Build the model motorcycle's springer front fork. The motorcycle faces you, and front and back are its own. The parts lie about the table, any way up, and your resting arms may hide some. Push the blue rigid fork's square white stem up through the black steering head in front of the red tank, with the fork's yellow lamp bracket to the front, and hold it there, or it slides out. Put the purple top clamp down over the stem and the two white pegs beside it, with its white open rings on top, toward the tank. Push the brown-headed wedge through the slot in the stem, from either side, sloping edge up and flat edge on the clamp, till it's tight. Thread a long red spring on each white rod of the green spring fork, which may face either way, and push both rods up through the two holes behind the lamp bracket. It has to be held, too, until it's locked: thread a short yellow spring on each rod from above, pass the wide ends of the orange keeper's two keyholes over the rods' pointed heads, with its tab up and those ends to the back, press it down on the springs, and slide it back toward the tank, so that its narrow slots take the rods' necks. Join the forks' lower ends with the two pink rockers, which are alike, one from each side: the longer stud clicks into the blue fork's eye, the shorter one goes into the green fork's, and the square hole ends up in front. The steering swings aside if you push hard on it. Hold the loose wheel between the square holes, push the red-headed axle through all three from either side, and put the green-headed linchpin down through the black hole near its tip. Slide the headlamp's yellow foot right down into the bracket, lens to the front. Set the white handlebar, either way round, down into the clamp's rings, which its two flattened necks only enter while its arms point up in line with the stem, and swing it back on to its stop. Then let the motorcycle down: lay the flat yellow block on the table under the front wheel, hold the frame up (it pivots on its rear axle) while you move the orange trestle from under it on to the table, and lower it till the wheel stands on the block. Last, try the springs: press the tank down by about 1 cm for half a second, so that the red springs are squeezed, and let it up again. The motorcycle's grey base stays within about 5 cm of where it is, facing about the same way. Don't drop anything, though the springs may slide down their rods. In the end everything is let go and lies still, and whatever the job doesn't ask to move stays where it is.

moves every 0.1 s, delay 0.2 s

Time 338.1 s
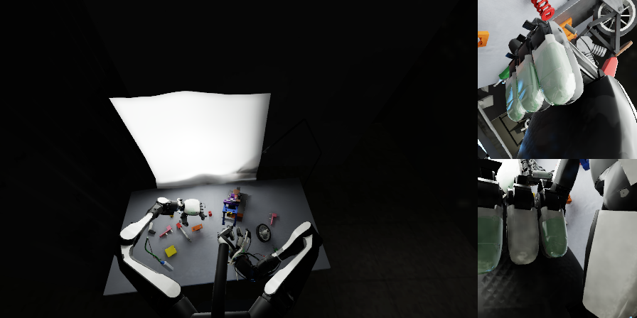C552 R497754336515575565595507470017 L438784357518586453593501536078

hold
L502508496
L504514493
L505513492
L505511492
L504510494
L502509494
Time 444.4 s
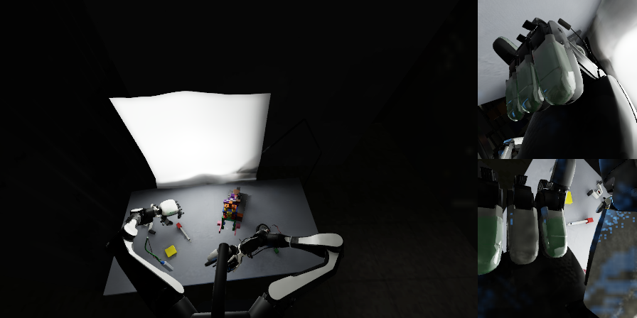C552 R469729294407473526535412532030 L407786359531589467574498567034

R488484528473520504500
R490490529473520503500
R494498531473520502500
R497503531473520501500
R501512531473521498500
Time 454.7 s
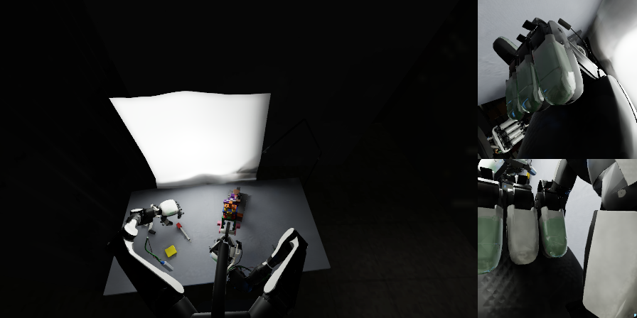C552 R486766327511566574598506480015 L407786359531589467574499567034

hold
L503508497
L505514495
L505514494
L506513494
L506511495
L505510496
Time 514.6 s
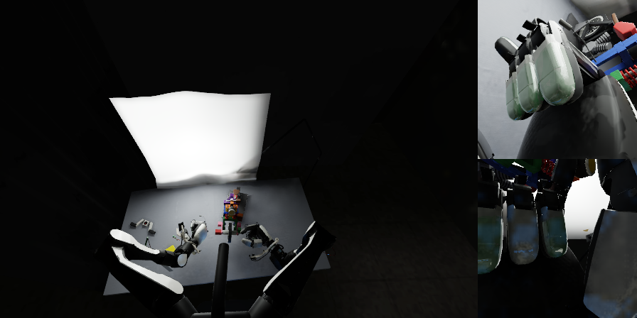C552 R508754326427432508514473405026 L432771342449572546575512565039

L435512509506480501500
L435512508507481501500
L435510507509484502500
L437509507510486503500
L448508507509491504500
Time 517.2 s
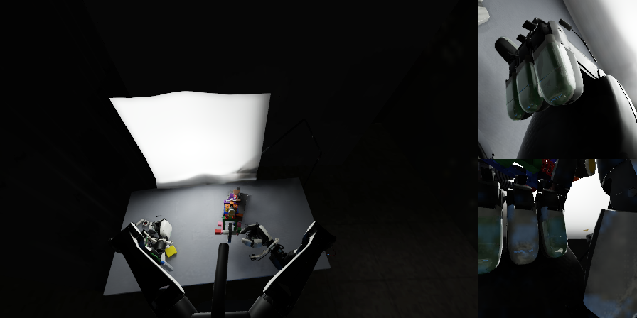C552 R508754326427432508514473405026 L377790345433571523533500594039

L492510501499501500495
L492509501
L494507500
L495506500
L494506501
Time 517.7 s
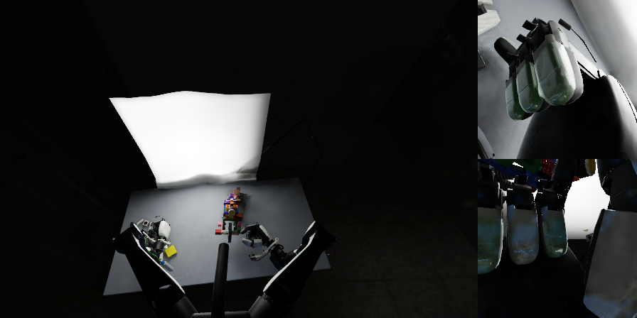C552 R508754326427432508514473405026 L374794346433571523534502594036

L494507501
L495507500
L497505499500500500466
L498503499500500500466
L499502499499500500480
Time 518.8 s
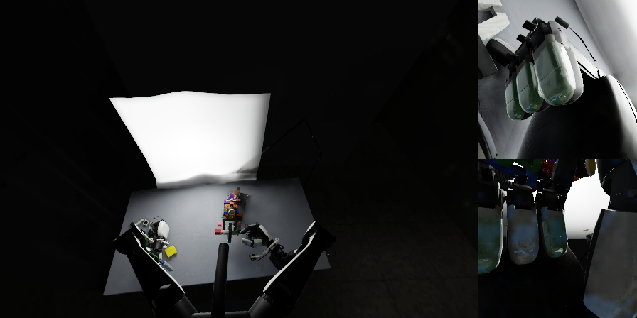C552 R508754326427432508514473405026 L372797346433571523534501594014

hold
R495499500501498497500 L500490500500501501490
R491498501502495494500 L500478500
R486495501502492489500 L499460497498507507490
R484493501502490484500 L498446496497514514490
R486486500501490482500 L504439492495520519490
R490481501502490481500 L512437491493523521490
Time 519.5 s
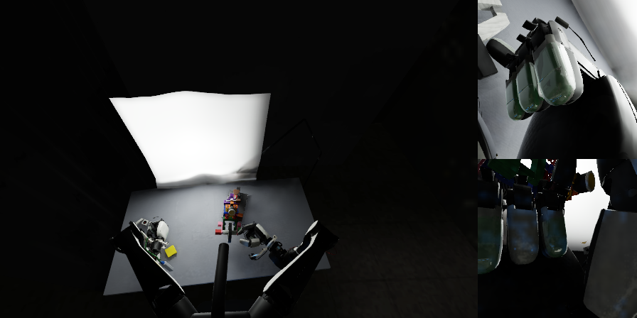C552 R504754325419442501518473406026 L372789344431568525539507592014

R494469499504492479505 L524442490491525521490
R497461498507493476505 L531447490491526522490
R504456497511496478505 L540454487491526521490
R510456499515497480505 L545459486492526520490
R516463502516498483506 L551465484493526520490
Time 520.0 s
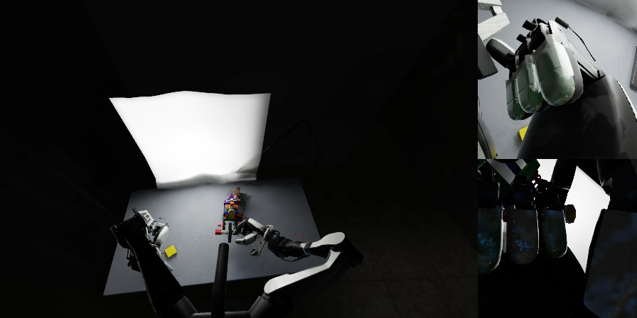C552 R499745323404476484523468408026 L382764338425546547565539565014

R519466504517498485506 L554469482494526520490
R524473510518498486506 L558475480495526518490
R528477515518497487506 L560479480497527518490
R529481522516495488506 L560484481500527518490
R529482528514493488505 L559487481502527518490
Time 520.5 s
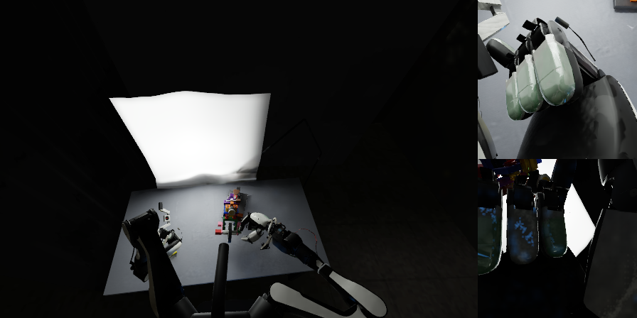C552 R508734323404513475523485404028 L407750330441527576567570527014

R516486532508493490505 L560493482504526515490
R502489533502493492505 L560497483505526513490
R490497518500494494505 L559503487506524508490
R485502504500496497500 L558506491507524506490
R489504497 L552508495506520502490
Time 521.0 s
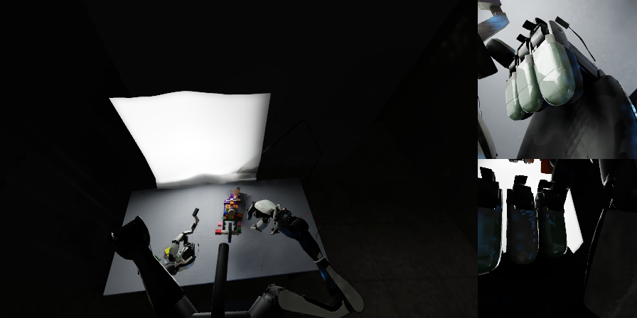C552 R517729335412535469530493405029 L437746321483506598546589503014

R496503498 L546508497505517499490
L543506499505515499490
L542504500505514499490
L542500500505513498490
L541498500506513499490
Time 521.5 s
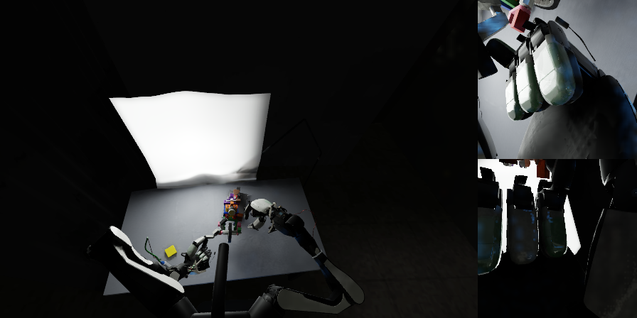C552 R514730335413537467533491406030 L462749319520493598539592499014

L533495502506510500490
L524493503505507500490
L514492503503504501490
L506493503502501501490
L501495502
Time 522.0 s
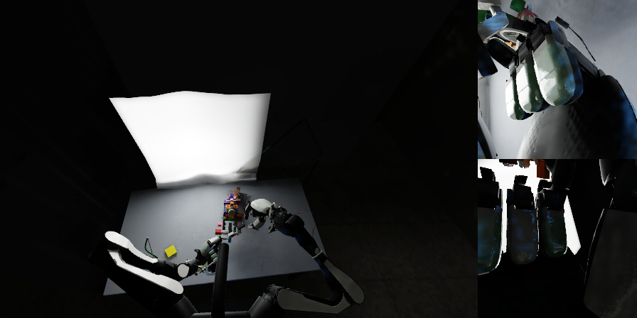C552 R514730335413537466533491406030 L478747319540484590537593500014

L500497501
L500498500
L500498501
L500498501
L500498501
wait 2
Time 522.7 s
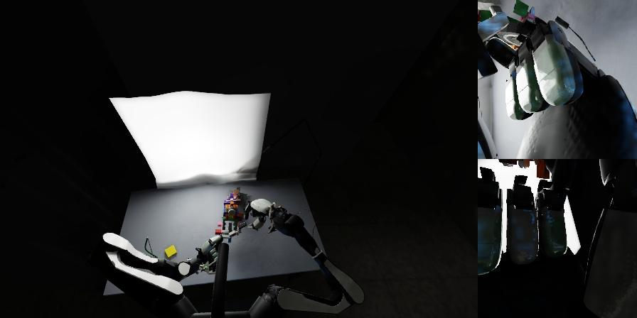C552 R514730335413537466533491406030 L479746320540483590536593501014

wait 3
R493503496
R488506493
R487508491
R489507492
R491506494
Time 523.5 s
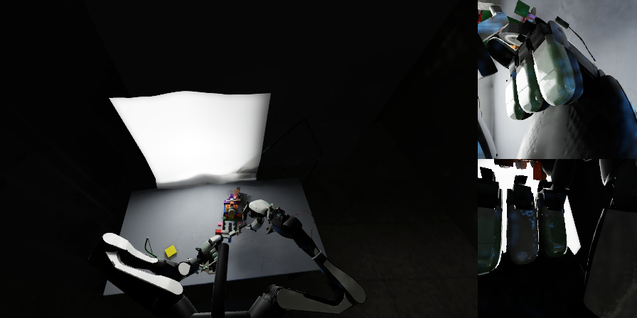C552 R511731334413536467532492406030 L479746320540483590536593502014

R492505495
R494504497
R494503497
R494503497
R493504497
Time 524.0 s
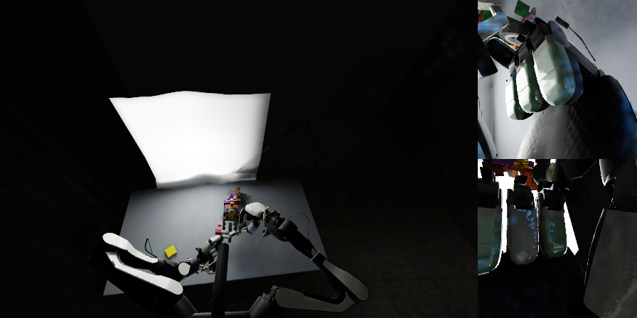C552 R507733332413537467532491406030 L479746320540483590536593502014

R496503498501500500469
R499502498501499499469
R500501499500500500482
R500500500500500500489
R500500499500500500489
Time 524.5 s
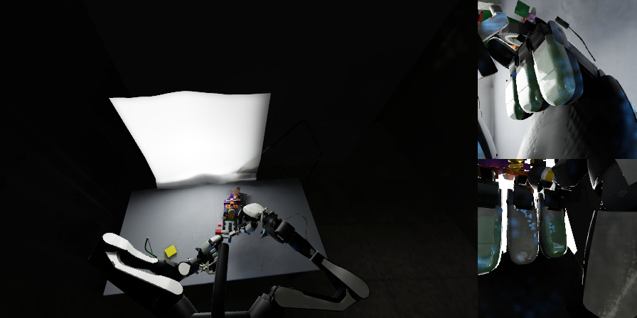C552 R505734331413537467533492406015 L479746320540483590536593502014

R500500499500500500489
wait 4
L500500500500500500517
L500500500500500500517
L500500500500500500512
L500500500500500500508
L500501492500500500506
L499502485499500500505
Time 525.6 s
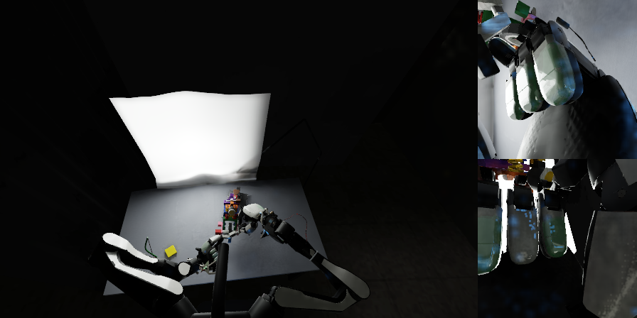C552 R505735331413537467533492406015 L479746320540483590536593502021

R505500503497504501490 L502500475501502500505
R510501504494507503490 L505496469503504499505
R514496506491511508490 L514486482510507498505
R517492508489515512490 L521477497516510497500
R517477515492516518490 L518476503516508496500
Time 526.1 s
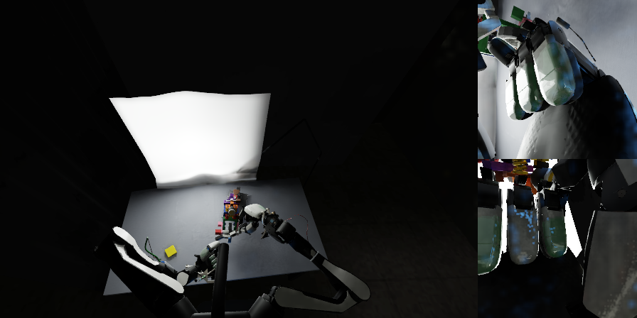C552 R506734331410532470528488405015 L480744312543478588536593506022

R516464521495516523490 L513482501513506497500
R516457535500514523490 L509489499508503499500
R518458545503512520490 L506493499505502499500
R519471553502509513490 L503497499
R517484555499507507490
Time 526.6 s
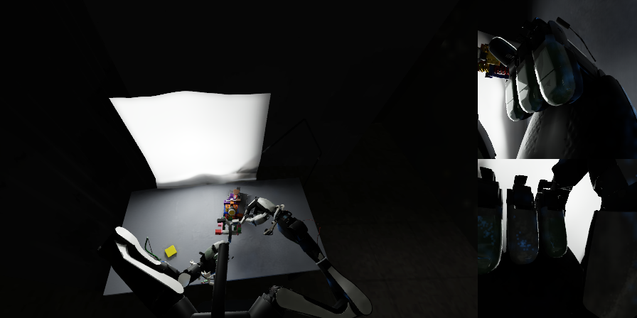C552 R513721341400499490510484402015 L487735311551458575542588521023

R512499561493505501490
R506509566489504499490
R489518564485502499490
R476525559482499499490
R467529539485497500490
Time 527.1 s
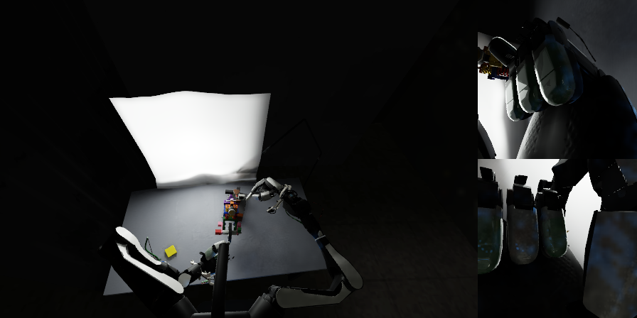C552 R521717369401490503499476403015 L487734311551457575542588522023

R464530523489496502490
R474525506494497501490
R485520499497499500490
R495511497
R498504499
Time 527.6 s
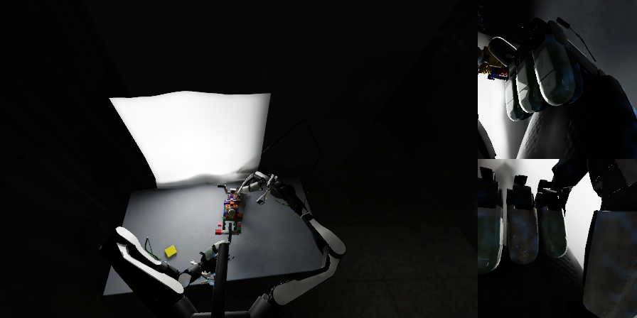C552 R510730383401489502503457410015 L487735311551457575542588522023

hold
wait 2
R499502500
R499505499500499500490
R498506498
R498506498
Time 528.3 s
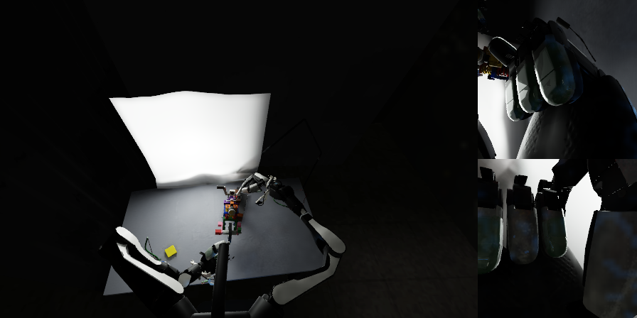C552 R509732382401489501503457410015 L487735311551457575542588522023

R499505498
R499506498
R499508497
R500509496
R500508495499498498490
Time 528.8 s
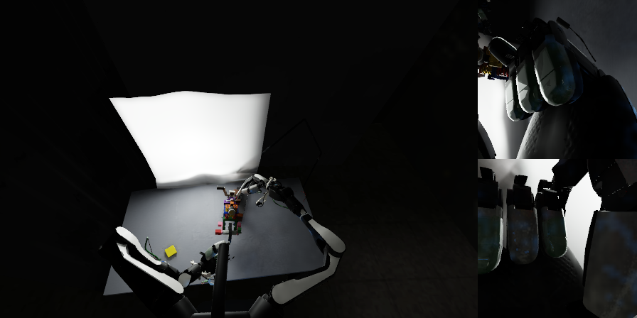C552 R509733382401488502503457410015 L487735311551457575542588522023

R500509494499498498490
R499509494498498498490
R500508495498498498490
R500505496
R500504496
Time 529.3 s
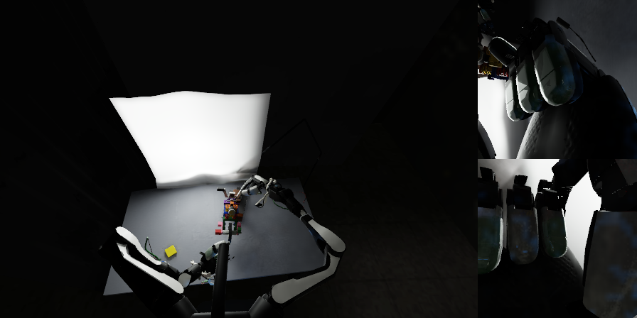C552 R509736381401488501504457410015 L487735311551457575542588522023

R500504497
R499504496
R500504496
R499503497
R499502497
R499501498
hold
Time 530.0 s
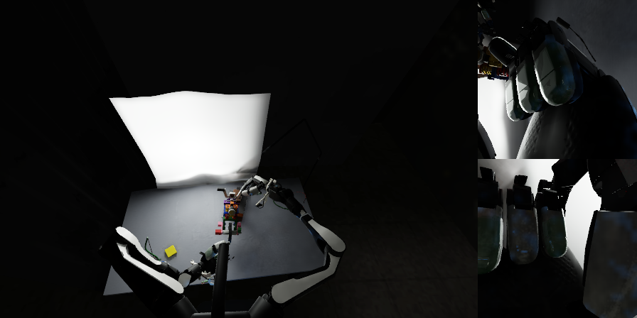C552 R509736381401489501504456410015 L487735311551457575542588522023

hold
hold
R499499500501499499490
R498498501
R498498501501498499490
R498498501501498499490
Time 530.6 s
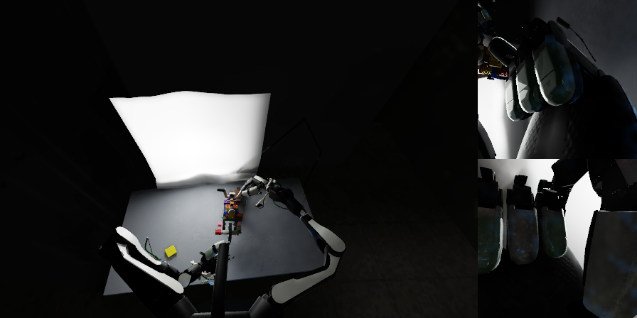C552 R509736380400490500505457410015 L487735311551457575542588522023

R497498501501499499490
R497499501501499498490
R498501500
R498503499500499499490
R499505498
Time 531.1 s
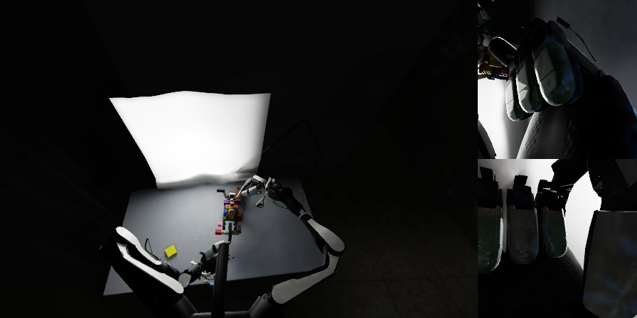C552 R509737380400494497505458410015 L487735311551457575542588522023

R499504498
R499504498
R498503498
R498503498
R498503498
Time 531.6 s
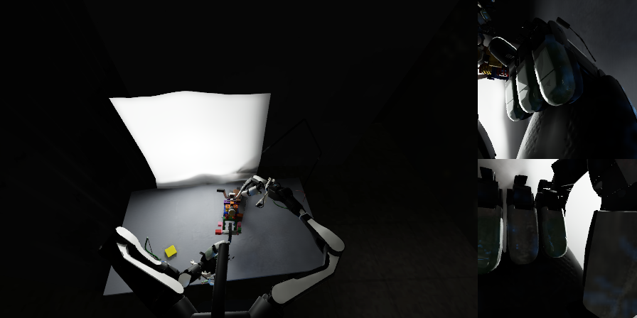C552 R509737380400493497505458410015 L487735311551457575542588522023

R498503498
R498502498
R500500500500500500490
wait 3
R502499503496500500490
R503498506492500501490
R502498507490500501490
R502499507490500501490
R502499507490499501490
R502499507489499501490
R502499507489500500490
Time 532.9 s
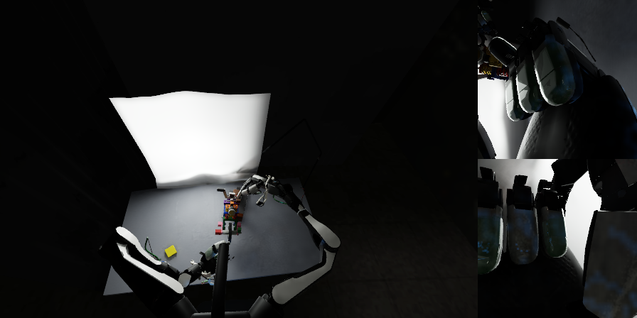C552 R509738382400493496507446416015 L487735311551457575542588522023

R501499506490500500490
R501499506490500501490
R501499506489500501490
R501500506489500501490
R501500505490499501490
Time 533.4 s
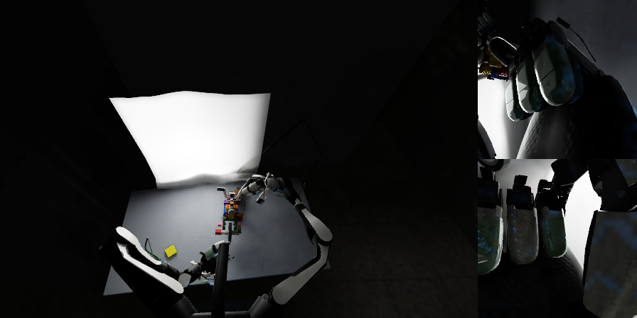C552 R509739383400492495509431428015 L487735311551457575542588522023

R501500505489500501490
R501501505489500501490
R501502504489500500490
R501503504489500500490
R501502504489499500490
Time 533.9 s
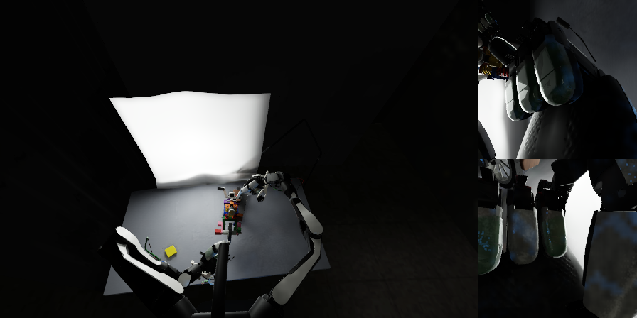C552 R509740384401491495510420442015 L487735311551457575542588522023

R501502503489499500490
R500502503490500500490
R500502503491500500490
R500501502492500501490
R500501502493500501490
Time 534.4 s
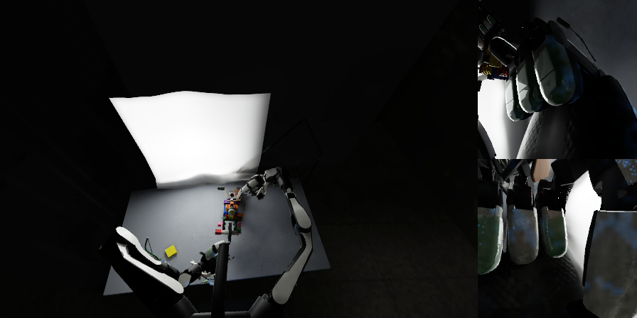C552 R509742385401490495511410457014 L487735311551457575542588522023

R500501502494500500490
R500500502495500500490
R499500502495500501490
R499500501495500500490
R499500501496501500490
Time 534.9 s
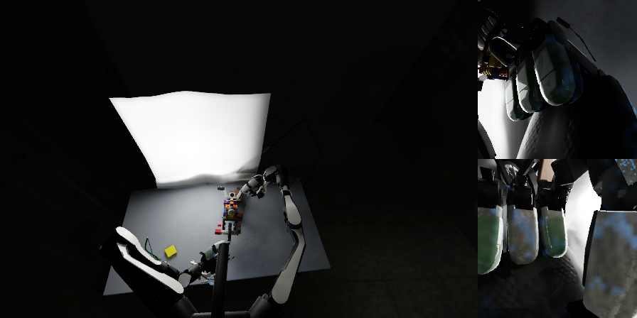C552 R509743386401489496512406467014 L487735311551457575542588522023

R499499502496501501490
R499499501
R498498501
R499498501
R499498501
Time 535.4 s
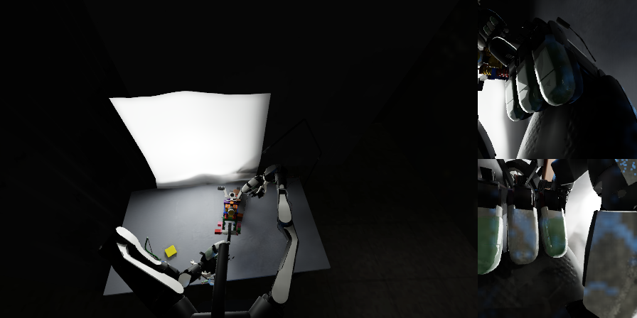C552 R509744386401488497512405473014 L487735311551457575542588522023

R499498501
R499498501
R499498501
hold
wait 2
R502499503501501500517 L495508507498500503500
